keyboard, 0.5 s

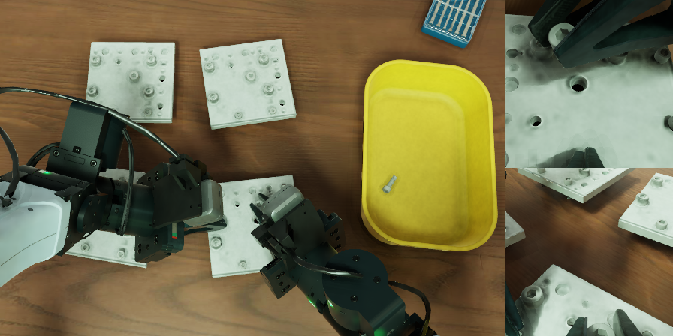R 25 639 152, -58 39 72, 78 0 63, 12. L -34 664 138, 80 60 -2, 6 -11 -99, 0. Camera 712, 2 95 30, 100 -2 0

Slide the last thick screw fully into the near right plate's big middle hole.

R> a3 s1 q1 x6 L> s1
